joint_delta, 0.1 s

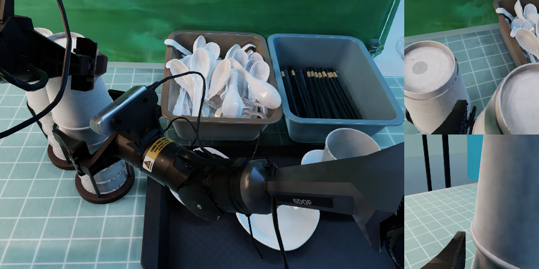R joints 52 128 -80 -4 -43 2, 372 200 168, 57 82 -2, 82 -57 0, 99. L joints -13 70 -59 -3 28 2, 369 211 277, 80 -19 -57, -23 -97 0, 95. Camera 13 39 526, 67 -1 -74, 0 -100 2

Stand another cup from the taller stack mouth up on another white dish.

R501512475502525502501 L500521500493483512501
